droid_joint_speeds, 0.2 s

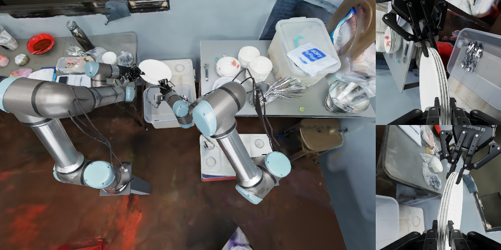R joints 129 -43 105 -219 -102 -245, 550 147 94, 82 41 -40, 49 -15 86, 18. L joints 78 -66 119 -180 -123 -50, 602 255 121, 37 -64 -67, -29 61 -74, 18. Camera -142 7 1076, 38 -1 -92, -6 -100 -1

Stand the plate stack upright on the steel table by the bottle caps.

[-0.10, -0.10, 0.04, 0.06, 0.13, -0.26, 1.00, -0.03, 0.06, 0.03, -0.35, 0.00, -0.23, 1.00]
